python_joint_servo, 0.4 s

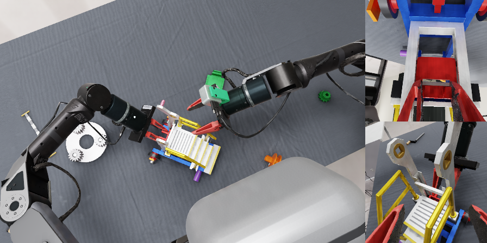R joints 27 130 -47 -21 -25 22, 355 -38 238, 14 89 -44, 93 -26 -24, 65. L joints -27 157 -97 -31 75 -94, 380 57 130, -52 -47 -71, 68 -73 -1, 24. Camera 217 68 923, 21 -10 -97, -44 -90 0
right.servo_j([0.468, 2.265, -0.814, -0.371, -0.438, 0.380])
right.gripper.move(0.065)
left.servo_j([-0.465, 2.732, -1.698, -0.541, 1.303, -1.647])
left.gripper.move(0.024)

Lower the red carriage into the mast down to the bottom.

right.gripper.move(0.067)
left.servo_j([-0.437, 2.742, -1.726, -0.522, 1.300, -1.620])
left.gripper.move(0.000)
